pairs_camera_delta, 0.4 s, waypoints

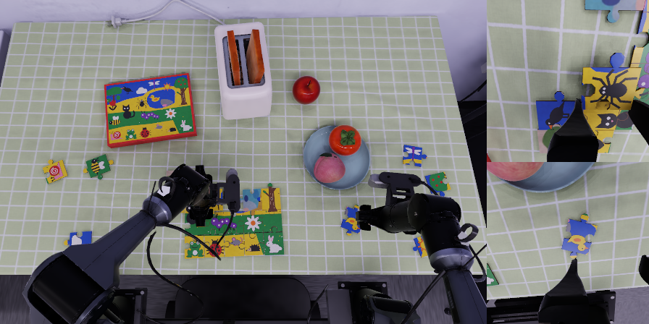R 317 141 753, -2 27 96, 100 9 -1, 72. L -100 98 820, 0 25 97, 5 97 -25, 56. Camera 848, 0 -25 -97

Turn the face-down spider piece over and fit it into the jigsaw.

R: position x=+2 y=-3 z=+3 rotation rx=+0.4 ry=+0.6 rz=+0.5 grip=+1 | L: position x=-1 y=+1 z=+8 rotation rx=+0.1 ry=-0.3 rz=+1.0 grip=-7
